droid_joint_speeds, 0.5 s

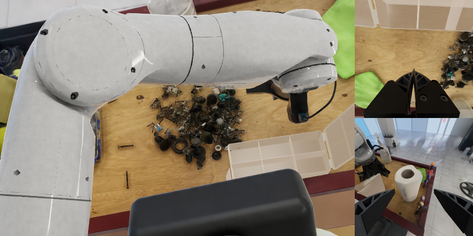R joints 12 56 -7 -129 55 31 48, 262 -408 232, 76 31 -58, 39 -92 2, 89. L joints 167 104 -146 -79 -5 2 -57, 392 -139 45, 25 0 -97, 0 100 0, 4. Camera -3 -14 869, 42 9 -90, -13 -98 -16

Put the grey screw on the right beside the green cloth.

[0.00, 0.00, 0.00, 0.00, 0.00, 0.00, 0.00, 0.01, 0.06, 0.06, 0.12, 0.05, -0.02, 0.03, 0.11, 1.00]
